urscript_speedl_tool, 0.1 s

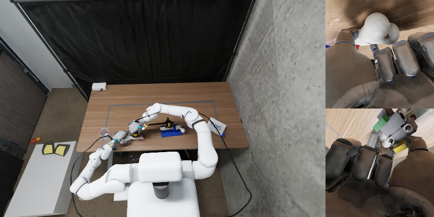R -240 1285 580, -5 99 15, 100 4 6, 28, tips -62 -145 232, -59 -182 233, -30 -144 134, -9 -147 131, 10 -154 123. L -288 1373 585, 51 85 12, -8 -10 99, 25, tips -60 151 223, -61 188 225, -30 153 127, -9 155 123, 10 161 115. Camera 1392, -1 84 54, 100 1 0

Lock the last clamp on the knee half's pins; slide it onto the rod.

speedl(in_tool([-0.001, 0.010, 0.003, -0.12, 0.00, 0.76]), a=5) # right
rq_move(255) # right
set_thumb([0.000, 0.000, 0.000]) # right
set_index([0.000, 0.000, 0.000]) # right
set_middle([0.000, 0.000, 0.000]) # right
set_ring([0.000, 0.000, 0.000]) # right
set_little([0.000, 0.000, 0.000]) # right
speedl(in_tool([0.000, 0.000, 0.000, 0.00, 0.00, 0.00]), a=5) # left
rq_move(255) # left
set_thumb([0.000, 0.000, 0.000]) # left
set_index([0.000, 0.000, 0.000]) # left
set_middle([0.000, 0.000, 0.000]) # left
set_ring([0.000, 0.000, 0.000]) # left
set_little([0.000, 0.000, 0.000]) # left
